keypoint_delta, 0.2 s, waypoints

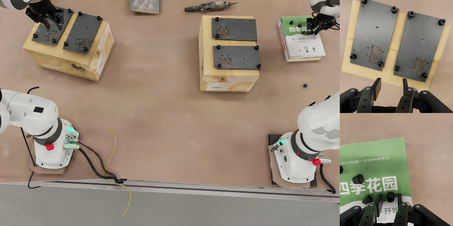R 726 1139 827, 0 100 -1, 100 0 -3, 32. L -452 911 681, 0 100 0, 100 0 -3, 44. Camera 1205, 1 94 33, 100 -1 0

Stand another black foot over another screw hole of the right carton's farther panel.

R501498502495501502504501501 L499500500496501499505501500
